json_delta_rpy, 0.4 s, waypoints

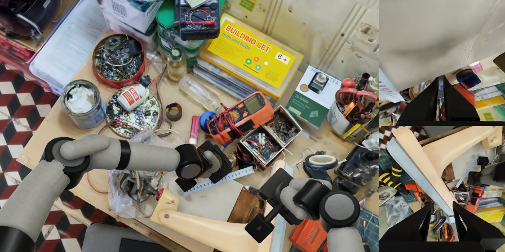R 264 -314 281, 0 1 -100, 57 82 1, 45. L 405 -168 25, 47 -11 -87, 61 75 23, 9. Camera 102 -136 1309, 28 4 -96, 17 -99 1

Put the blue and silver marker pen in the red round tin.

{"right": {"position": {"x": 0.2, "y": 0.0, "z": 0.0}}, "left": {"position": {"x": 0.9, "y": -5.7, "z": 7.2}, "rotation": {"roll": 4.0, "pitch": -4.9, "yaw": -6.5}, "grip": 0.04}}
